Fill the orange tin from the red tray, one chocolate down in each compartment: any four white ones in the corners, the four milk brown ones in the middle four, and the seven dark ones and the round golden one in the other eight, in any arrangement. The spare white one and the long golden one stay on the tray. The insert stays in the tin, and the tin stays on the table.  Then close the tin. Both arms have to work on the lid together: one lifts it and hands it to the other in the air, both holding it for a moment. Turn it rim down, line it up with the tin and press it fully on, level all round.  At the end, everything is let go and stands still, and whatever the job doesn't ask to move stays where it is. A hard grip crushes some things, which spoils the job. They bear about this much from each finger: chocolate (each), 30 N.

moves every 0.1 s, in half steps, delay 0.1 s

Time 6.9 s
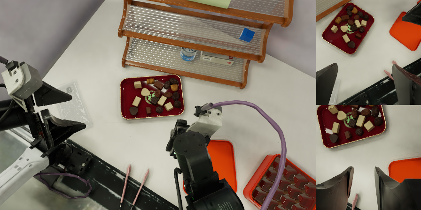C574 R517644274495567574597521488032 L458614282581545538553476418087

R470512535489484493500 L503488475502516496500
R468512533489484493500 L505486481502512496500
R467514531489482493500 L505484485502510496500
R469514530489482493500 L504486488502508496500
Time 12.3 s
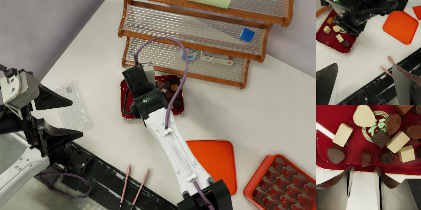C574 R493678300493592538598500518032 L458613278584544532545476414087

R504546502
R503544501
R502544499
R502544499
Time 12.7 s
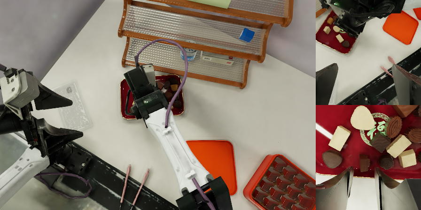C574 R493682301493592539598499518032 L458613278584544532545476414087

R501538497
R501538497
R502538496
R504534495
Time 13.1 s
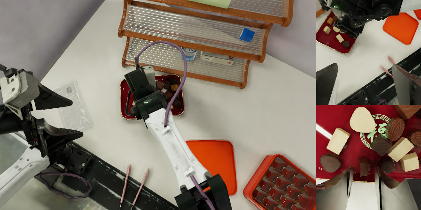C574 R493684302493592539598499518032 L458613278584544532545476414087

R503530493
R503528493
R503526493
R503524493
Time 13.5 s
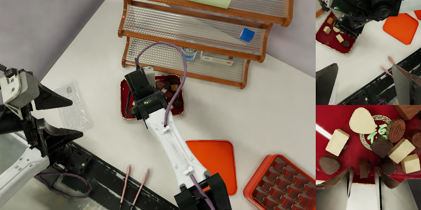C574 R493685302493592540598499518032 L458613278584544532545476414087

R505526492
R503524493
R501516495
R499506498
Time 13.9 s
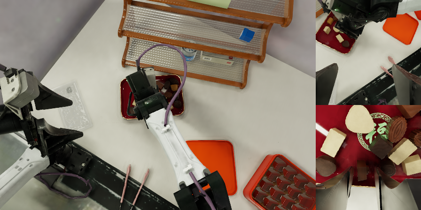C574 R494688301494592538598499518032 L458613278584544532545476414087

R497498499
R497494499
R497494499
R498494501
